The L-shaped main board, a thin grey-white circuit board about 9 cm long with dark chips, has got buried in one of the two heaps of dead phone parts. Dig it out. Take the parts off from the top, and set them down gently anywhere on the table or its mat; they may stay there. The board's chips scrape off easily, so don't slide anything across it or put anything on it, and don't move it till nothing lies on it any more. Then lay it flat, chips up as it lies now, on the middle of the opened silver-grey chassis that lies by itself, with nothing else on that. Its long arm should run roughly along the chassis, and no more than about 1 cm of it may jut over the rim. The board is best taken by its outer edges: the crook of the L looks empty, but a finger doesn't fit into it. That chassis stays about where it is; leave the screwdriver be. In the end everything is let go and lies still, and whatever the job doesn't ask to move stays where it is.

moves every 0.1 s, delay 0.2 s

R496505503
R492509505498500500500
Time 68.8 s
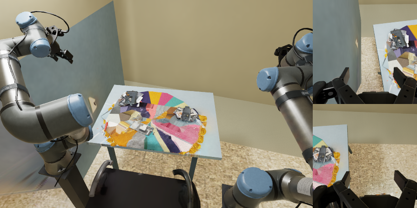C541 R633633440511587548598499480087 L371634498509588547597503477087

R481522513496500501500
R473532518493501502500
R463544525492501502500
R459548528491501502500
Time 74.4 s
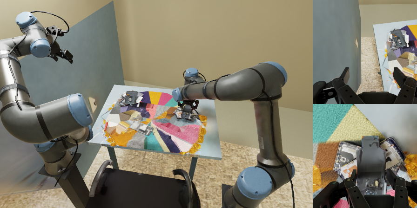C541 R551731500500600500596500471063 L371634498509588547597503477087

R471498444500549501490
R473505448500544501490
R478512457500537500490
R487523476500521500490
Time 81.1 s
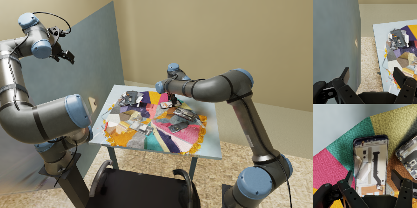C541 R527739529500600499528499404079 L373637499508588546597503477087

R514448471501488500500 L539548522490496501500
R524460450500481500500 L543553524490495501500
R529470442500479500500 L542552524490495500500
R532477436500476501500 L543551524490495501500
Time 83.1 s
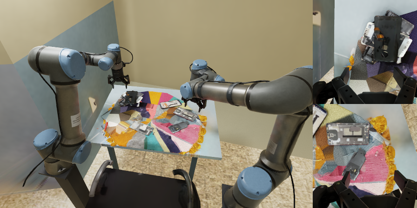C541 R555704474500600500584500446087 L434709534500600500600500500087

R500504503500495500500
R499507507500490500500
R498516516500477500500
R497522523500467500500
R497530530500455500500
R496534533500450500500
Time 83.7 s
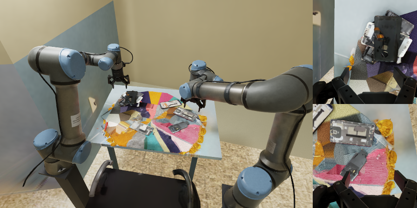C541 R554707477500600500593500463087 L434709534500600500600500500087

R496536535500447500500
R496537535500447500500
R496535534500448500500
R496535534500448500500
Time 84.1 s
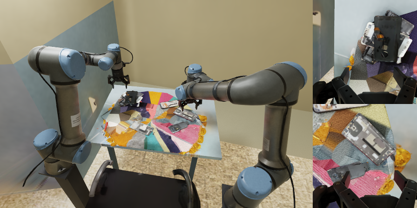C541 R553720489500600500596500526087 L434709534500600500600500500087

R497535528500458500500
R498536522500468500500
R499530512500484500500
R500524506500493500500
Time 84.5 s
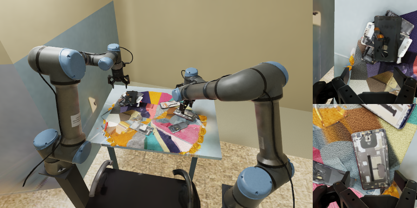C541 R551732500500600500564500577087 L434709534500600500600500500087

R500516501
R501512500
R501506500
R501504500
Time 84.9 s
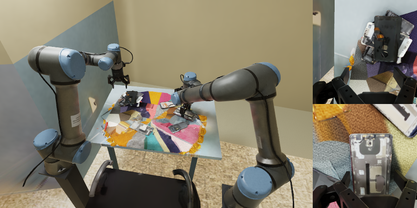C541 R551740502500600500556500583087 L434709534500600500600500500087

R501502500
hold
hold
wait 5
R499501500
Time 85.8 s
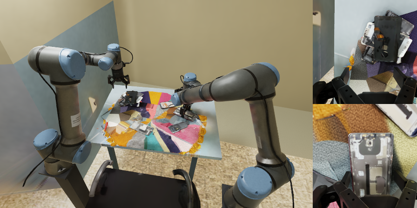C541 R551741502500600500556500583087 L434709534500600500600500500087

R499503500
R499502500500500500483
R500501499500500500484
R500500499500500500485
R500500499500500500492
R500500499500500500492
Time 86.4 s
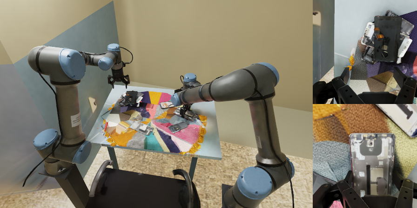C541 R551742502500600500556500583079 L434709534500600500600500500087

R500500499500500500492
R500496499
R500491499
R494479499
R489469500
R468473498
R452484496
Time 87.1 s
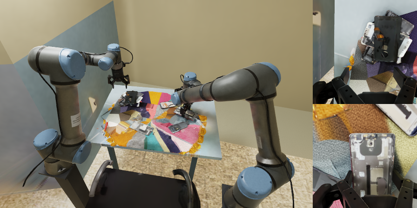C541 R550738501500600499556500583079 L434709534500600500600500500087

R434494494
R431498493
R433505493
R440510494
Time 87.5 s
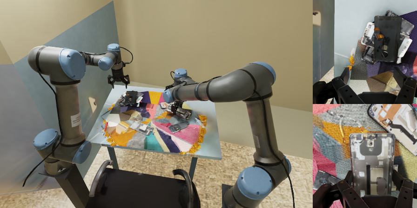C541 R532733500500600500556500583079 L434709534500600500600500500087

R462519497
R480524499
R495522500
R497516499
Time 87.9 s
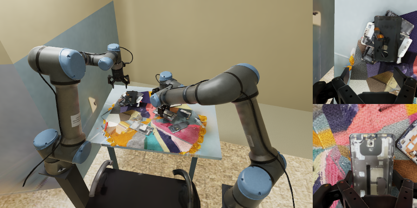C541 R514737498500600500556500583079 L434709534500600500600500500087

R499507500500500500514
R499503500500500500508
R499500500500500500508
hold
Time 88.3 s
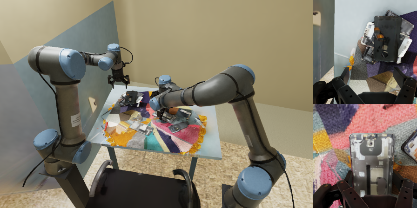C541 R513742497500600500556500583083 L434709534500600500600500500087

hold
hold
R500492500
R500485500
R514476501
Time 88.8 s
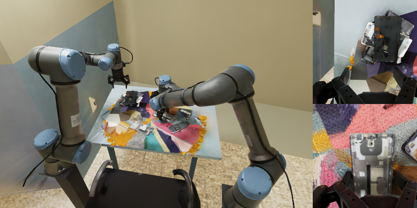C541 R513743497500600500556500583087 L434709534500600500600500500087

R527472502
R552481502
R566492501500499500500
R577499501
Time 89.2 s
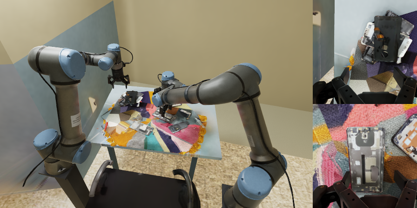C541 R519735498500600500556500583087 L434709534500600500600500500087

R577498502
R567503502
R555509501
R531515500
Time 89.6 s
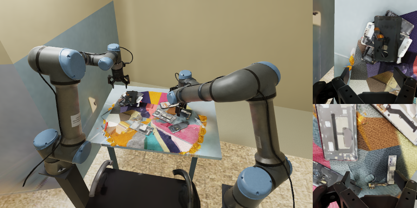C541 R546735498500600500555500583087 L434709534500600500600500500087

R515518500
R502515500
R502512500
R501505500
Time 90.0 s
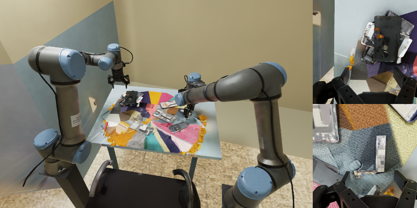C541 R557740499500600500555500583087 L434709534500600500600500500087

R501503500
hold
hold
R499500497
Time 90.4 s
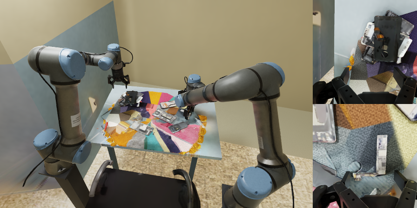C541 R557742499500600500555500583087 L434709534500600500600500500087

R496499495
R497499495500499500489
R499498498500499501489
R500498500500499501470
R499498501500500500481
R499498501501500500482
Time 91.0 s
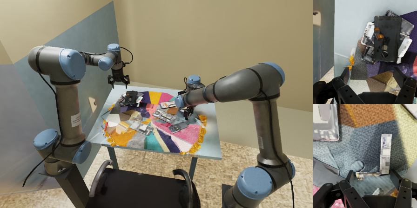C541 R557742497500600499555501584075 L434709534500600500600500500087

R499497500500500500491
R499497500500500500491
R500497500500500500491
R499497501
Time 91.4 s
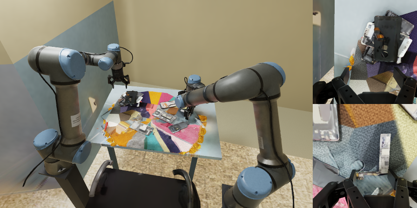C541 R557742497500600499555500584066 L434709534500600500600500500087

R499497501
R499498500
hold
R499494500
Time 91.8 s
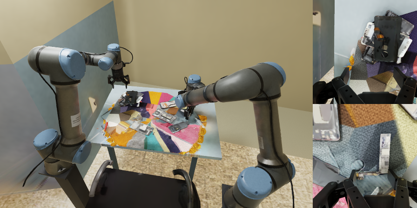C541 R557741497500600500555500584066 L434709534500600500600500500087

R500490501
R498478500
R495469499
R481471493
R469480488
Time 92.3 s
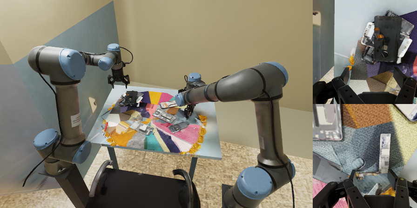C541 R556736497500600500555500584066 L434709534500600500600500500087

R452491481500499500490
R444495478500498500490
R436499474
R436500473500498500490
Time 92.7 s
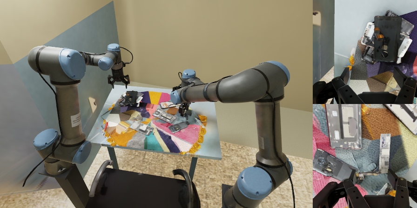C541 R544730492500600500554500584066 L434709534500600500600500500087

R435500473
R435500474500497500490
R435501474
R435501474500497500490
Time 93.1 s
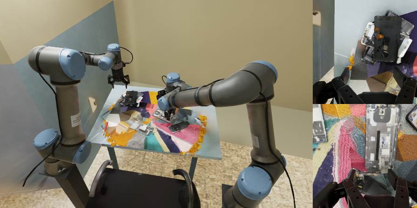C541 R520729482500600500552500585066 L434709534500600500600500500087

R438501474
R440501475
R450501480500499500490
R458501483
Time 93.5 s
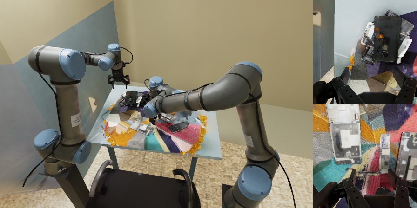C541 R497729472500600500549500587066 L434709534500600500600500500087

R474501489
R482501492
R493501498
R496501499
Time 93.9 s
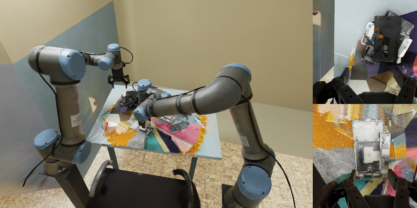C541 R483729466500600500549500587066 L434709534500600500600500500087

hold
hold
R499506500
R499510500
R499519500
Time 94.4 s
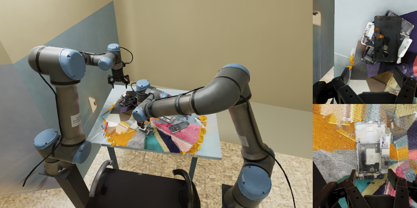C541 R482730465500600500549500587066 L434709534500600500600500500087

R500525499
R500524499
R500517499500499500490
R500512500
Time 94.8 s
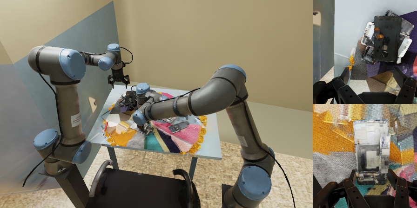C541 R481736466500600500549500587066 L434709534500600500600500500087

R500510499
R500506499
R501503499
hold
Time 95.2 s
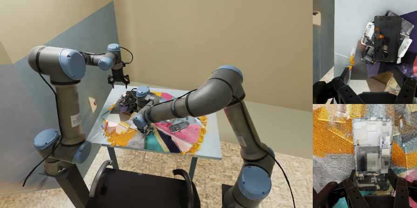C541 R481740466499600500548500588066 L434709534500600500600500500087

hold
R501501500499500499514
R501500500499500499513
R500499500500500500513
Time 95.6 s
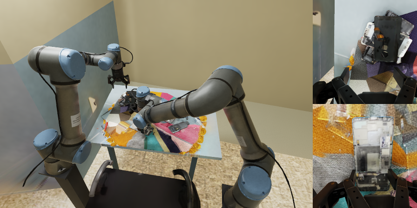C541 R481741466500600500548500588066 L434709534500600500600500500087

hold
R500493500
R500487500
R496472502500500500507
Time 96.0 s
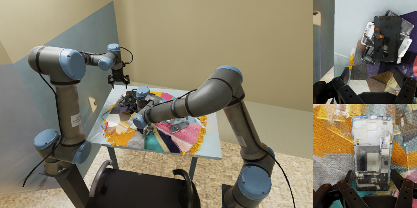C541 R481741466500600500548500588079 L434709534500600500600500500087

R492462504500500500507
R484457509500500500508
R479461511
R481472510
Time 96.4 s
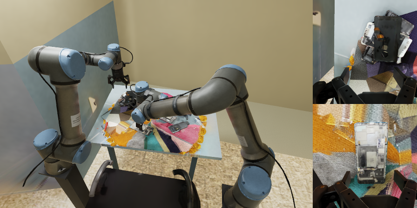C541 R480731466500600500548500588086 L434709534500600500600500500087

R487483506
R495494503
R497497501
hold
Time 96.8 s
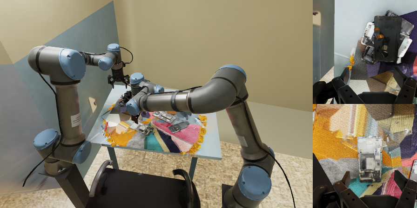C541 R474721470500600500548500588087 L434709534500600500600500500087

hold
hold
hold
hold
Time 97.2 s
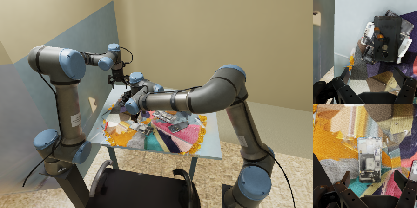C541 R474721470500600500548500588087 L434709534500600500600500500087

hold
hold
hold
hold
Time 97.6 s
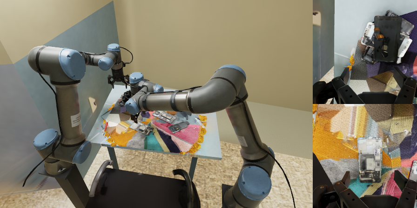C541 R474721470500600500548500588087 L434709534500600500600500500087

hold
hold
hold
hold
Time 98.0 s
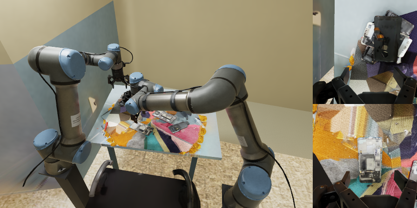C541 R473721470500600500548500588087 L434709534500600500600500500087

done
